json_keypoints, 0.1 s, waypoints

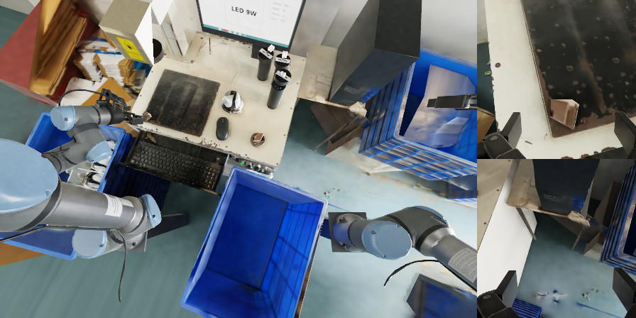R 366 -543 421, 48 -1 -88, -2 -100 1, 87. L 520 463 73, 50 -29 -82, -50 -87 0, 88. Camera 102 0 868, 24 0 -97, 0 -100 0
{"right": {"points": [309.1, -541.8, 526.3, 367.3, -489.7, 420.6, 365.6, -596.9, 421.2]}, "left": {"points": [460.6, 497.5, 171.3, 493.3, 416.7, 72.8, 547.1, 509.9, 73.0]}}

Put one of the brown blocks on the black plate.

{"left": {"points": [461.1, 497.0, 170.1, 493.8, 416.1, 71.7, 547.8, 509.2, 72.0]}}
